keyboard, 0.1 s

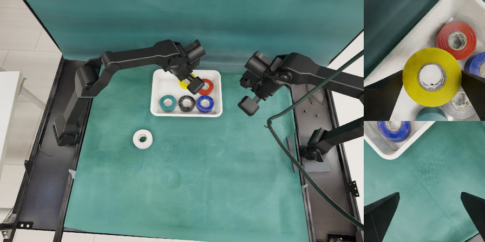R 266 739 389, -14 98 12, 67 0 74, 86. L 26 794 511, 24 94 23, 68 1 -74, 71. Camera 865, 1 93 38, 100 -1 0

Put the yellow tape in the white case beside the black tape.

L> d1 f1 s3 x41
